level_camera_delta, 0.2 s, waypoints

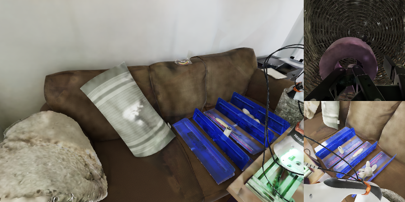R 1107 777 857, -13 99 -3, -13 -5 -99, 41. Camera 883, 3 59 81, 100 -5 0

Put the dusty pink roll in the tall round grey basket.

R500500500501500499499
